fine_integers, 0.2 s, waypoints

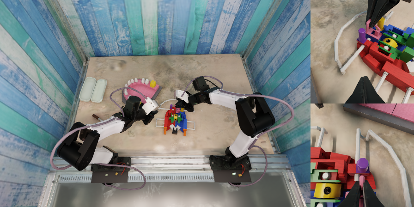R 305 -51 67, 8 72 -68, 99 -10 1, 5. L 256 69 86, 40 -73 -55, -87 -49 1, 0. Camera -176 59 924, 50 1 -86, -1 -100 -2
30498,-5050,6728,-18407,-16670,-8089,463,25640,6934,8576,20804,-12141,11062,0

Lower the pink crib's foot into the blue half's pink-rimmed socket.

30894,-5041,6474,-18720,-16789,-7827,0,25630,6932,8564,20805,-12142,11043,0
